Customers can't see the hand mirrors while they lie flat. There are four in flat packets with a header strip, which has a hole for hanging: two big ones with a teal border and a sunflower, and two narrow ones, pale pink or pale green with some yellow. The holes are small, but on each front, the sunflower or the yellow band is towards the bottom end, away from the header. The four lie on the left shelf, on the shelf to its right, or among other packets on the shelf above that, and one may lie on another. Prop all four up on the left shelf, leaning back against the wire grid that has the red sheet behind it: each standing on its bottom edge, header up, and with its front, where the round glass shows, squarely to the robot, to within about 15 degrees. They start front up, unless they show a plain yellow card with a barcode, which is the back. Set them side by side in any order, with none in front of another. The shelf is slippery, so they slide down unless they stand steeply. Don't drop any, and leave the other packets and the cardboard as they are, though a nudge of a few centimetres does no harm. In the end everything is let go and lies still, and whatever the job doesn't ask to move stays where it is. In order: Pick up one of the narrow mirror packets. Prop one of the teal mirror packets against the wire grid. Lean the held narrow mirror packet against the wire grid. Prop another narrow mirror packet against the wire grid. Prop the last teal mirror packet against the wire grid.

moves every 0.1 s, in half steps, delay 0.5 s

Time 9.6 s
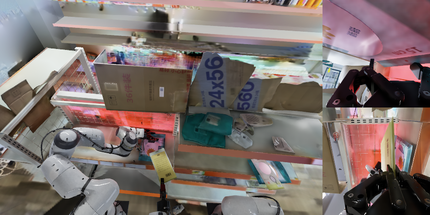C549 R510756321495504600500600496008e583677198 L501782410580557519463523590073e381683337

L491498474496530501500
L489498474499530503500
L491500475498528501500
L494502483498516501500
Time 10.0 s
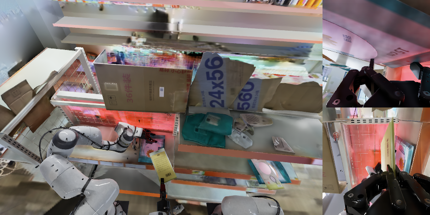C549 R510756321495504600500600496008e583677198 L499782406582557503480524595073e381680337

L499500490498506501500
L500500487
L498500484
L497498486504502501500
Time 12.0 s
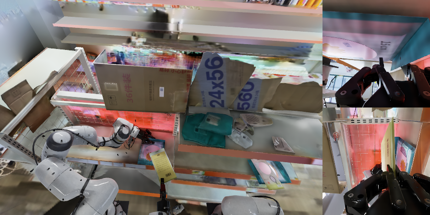C549 R510756321495504600500600496008e583677198 L495778399580558488509509599036e378678333

L503506508513502500486
L501502504509500501488
hold
L499504496
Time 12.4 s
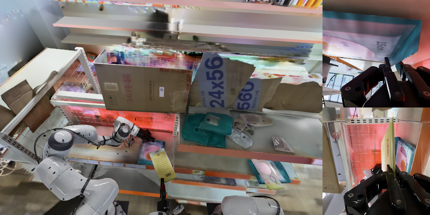C549 R510756321495504600500600496008e583677198 L495779401580558486509512599016e378679334

L499504496
L499504496
L499502496
L499502496
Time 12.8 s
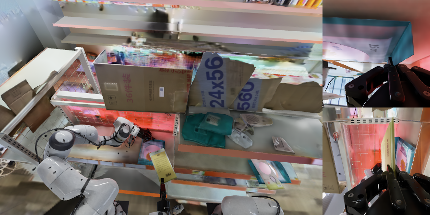C549 R510756321495504600500600496008e583677198 L496779403580559489509507599003e379679334

L499502496
L499502496
L499502496
L499502496
L501502496
L501502496
L501502496
L499478492516502498498
L499452485533504497498
L501426478538500495498
L501422474537498495498
L510424473537498495498
L515422471538496495498
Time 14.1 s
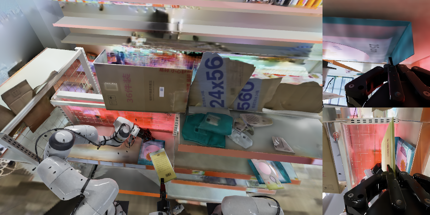C549 R510756321495504600500600496008e583677198 L496779403580559490510503599003e377678332

L516424479538496495498
L514428491537496497498
L516438509535498496498
L517442519537498495498
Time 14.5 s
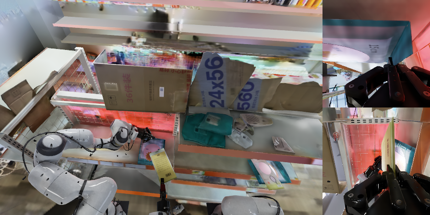C549 R510756321495504600500600496008e583677198 L496766400581558505510478597003e372675325

L517452530537500495498
L519456536537502495498
L519460542535504496498
L520460544534502494498
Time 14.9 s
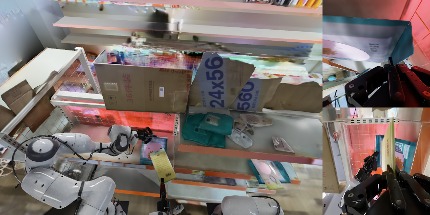C549 R510756321495504600500600496008e583677198 L499752396583552521508453588003e369672320

L519458542534502494498
L519458542536502494498
L510474528520502497498
L503490514506500498498
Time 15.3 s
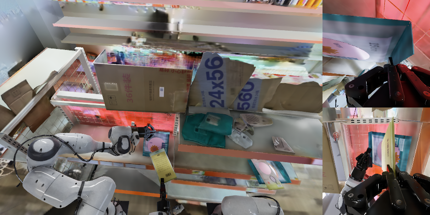C549 R510756321495504600500600496008e583677198 L503741402585542533508429570003e369674322

L497496503
L497496503
L497496503
L497496503
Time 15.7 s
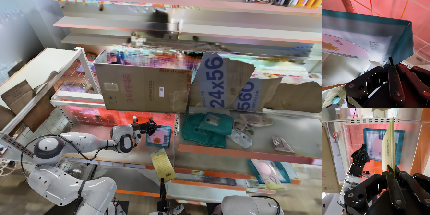C549 R510756321495504600500600496008e583677198 L507735408586532539507416554003e370680325

L497496503
hold
hold
hold
hold
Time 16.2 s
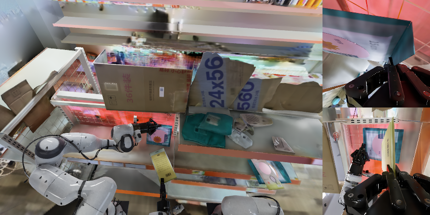C549 R510756321495504600500600496008e583677198 L507735409587531539507416553003e370681326

L501496510
L502492518
L502492523
L503496514
L503498509
L502496512
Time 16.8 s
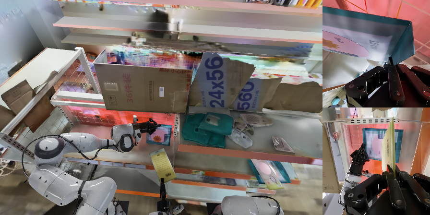C549 R510756321495504600500600496008e583677198 L507734409586531539506416553003e370681326

L504494518
L503496514
L505496509
L502498506
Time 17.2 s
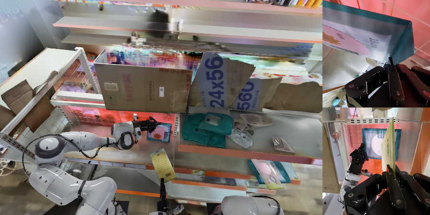C549 R510756321495504600500600496008e583677198 L506733412586532539507416553003e371681326

L503498508
L503498508
L504498505
L503498503
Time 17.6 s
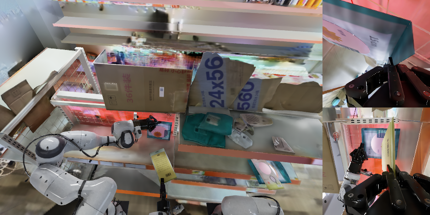C549 R510756321495504600500600496008e583677198 L507732414586532539507416553003e371681327

hold
hold
hold
hold
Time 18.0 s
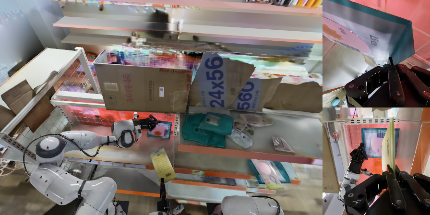C549 R510756321495504600500600496008e583677198 L507732415586532539507416553003e371681327

hold
hold
hold
L495498504500502500514
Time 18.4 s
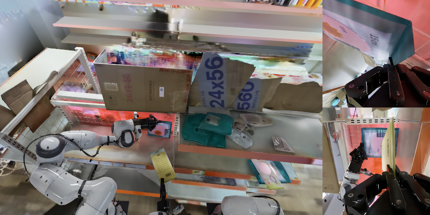C549 R510756321495504600500600496008e583677198 L507731416586531539507416553003e371681327

L491494505500502500508
L491490503504500499515
L500500500500500500505
L500500500500500500506
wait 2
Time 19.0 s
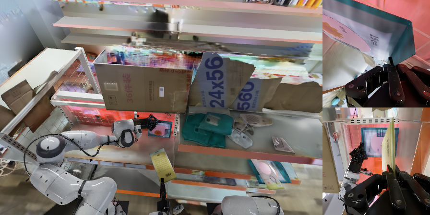C549 R510756321495504600500600496008e583677198 L507731416587531539507416553008e371682327

hold
hold
L501500497507492495500
L502500495514484491500
